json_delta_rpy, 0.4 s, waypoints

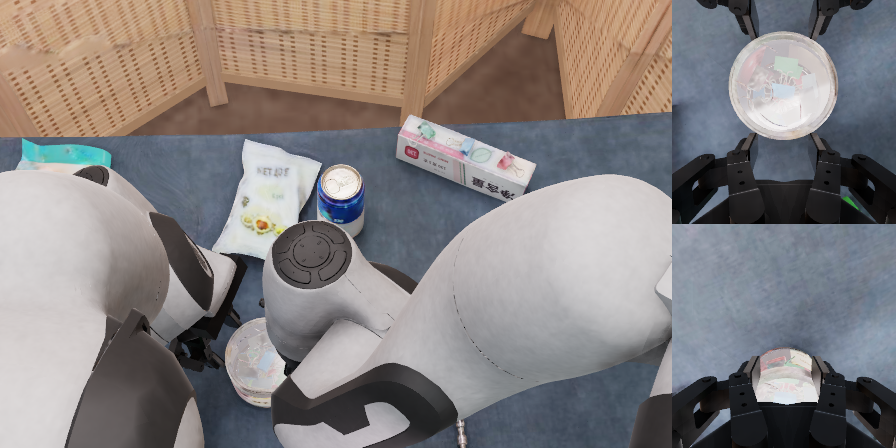R 247 75 81, 1 5 -100, -93 36 0, 46. L 287 180 76, -11 -29 -95, -93 36 0, 46. Camera -51 50 1017, 47 -2 -88, -4 -100 0

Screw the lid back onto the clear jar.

{"right": {"position": {"x": -3.8, "y": -12.2, "z": 7.0}, "rotation": {"roll": 0.3, "pitch": -0.2, "yaw": 0.0}, "grip": 1.00}, "left": {"position": {"x": 4.8, "y": 11.3, "z": 6.1}, "rotation": {"roll": -0.3, "pitch": 0.3, "yaw": -0.3}, "grip": 1.00}}
